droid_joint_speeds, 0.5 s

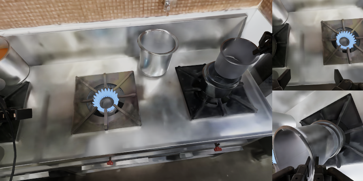R joints -4 21 -33 -87 36 97 -25, 606 -538 329, 16 38 -91, -28 -87 -41, 12. L joints 5 -64 5 -162 3 126 6, 350 365 383, 47 2 -88, 2 -100 -2, 88. Camera 124 10 855, 52 -3 -85, -6 -100 0

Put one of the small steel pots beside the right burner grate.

[0.00, 0.00, 0.01, -0.01, -0.01, 0.01, 0.00, 1.00, 0.00, 0.00, 0.00, 0.00, 0.00, 0.00, 0.00, 0.00]
